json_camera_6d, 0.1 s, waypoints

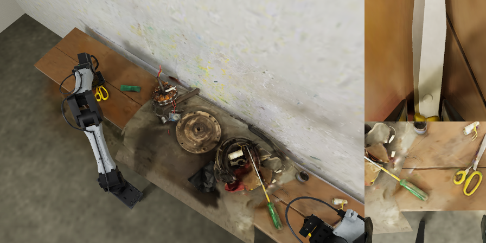R 418 322 665, 26 1 97, 82 53 -23, 98. L -469 -201 1228, -17 10 98, 88 -44 20, 32. Camera 1056, 0 -40 -92
{"right": {"position": [0.418, 0.322, 0.665], "rotation": [0.513, -0.848, -0.132, 0.817, 0.530, -0.227], "gripper": 0.098}, "left": {"position": [-0.469, -0.201, 1.228], "rotation": [-0.451, -0.892, 0.015, 0.876, -0.440, 0.200], "gripper": 0.032}}

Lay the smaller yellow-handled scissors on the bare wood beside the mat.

{"right": {"position": [0.418, 0.322, 0.665], "rotation": [0.513, -0.848, -0.132, 0.817, 0.530, -0.227], "gripper": 0.098}, "left": {"position": [-0.475, -0.206, 1.233], "rotation": [-0.458, -0.888, -0.024, 0.868, -0.453, 0.202], "gripper": 0.026}}
